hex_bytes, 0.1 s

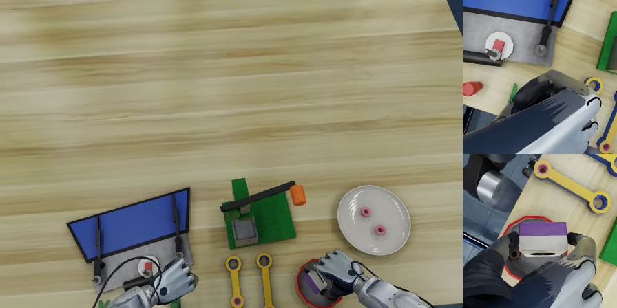R 174 907 108, -32 93 -18, -54 -3 84, 46, tips 15 67 138, 16 126 135, -1 78 86, -15 79 84, -29 84 78. L -134 894 114, -6 96 28, 91 -6 42, 28, tips -6 78 133, -8 120 132, 4 82 83, 18 84 81, 32 88 73. Camera 1030, -2 90 43, 100 2 0

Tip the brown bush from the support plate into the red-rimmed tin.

7F07E180F7BE8B888CFFF800800800800800800800800800800800800800800800800800800800800800A74800800800800800800800800800800800800800800800
